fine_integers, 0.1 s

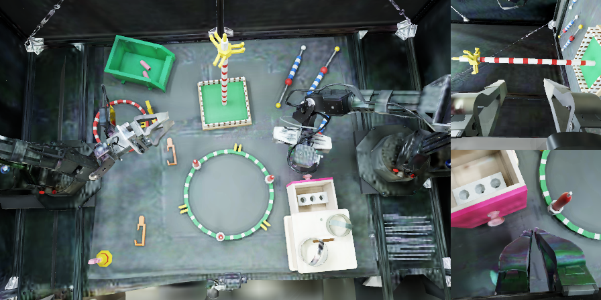R 2 -179 85, -56 15 -81, 24 97 2, 0. L 98 148 203, 56 -83 2, -1 -3 -100, 49. Camera -165 19 1052, 21 -1 -98, -4 -100 0
232,-17861,8513,-2918,-25110,-1243,0,9825,14776,20313,-5977,18690,-19197,4894

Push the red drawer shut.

171,-20755,7579,-434,-24645,-99,0,10047,14989,19740,-5805,18724,-18857,5004
